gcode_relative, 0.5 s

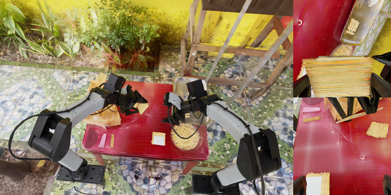R 280 -54 158, 0 78 -62, 100 -5 -7, 86. L 308 63 147, 13 -77 -62, 39 -54 75, 67. Camera -94 17 919, 50 2 -86, 8 -100 2

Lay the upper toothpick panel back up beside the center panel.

T1 G91 G1 X18.3 Y8.7 Z43.6 A25.0 B-2.4 C1.0 S87.1
T2 G91 G1 X-8.0 Y-5.6 Z37.5 A-25.3 B-13.6 C-6.3 S62.6
